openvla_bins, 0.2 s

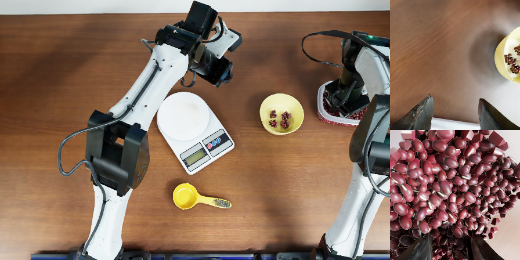R 400 -47 939, 15 53 83, 44 71 -54, 27. L 71 -144 870, 50 12 86, 70 53 -48, 42. Camera 908, -1 -34 -94

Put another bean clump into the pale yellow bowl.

131 126 129 131 128 127 70 128 128 128 128 128 128 112
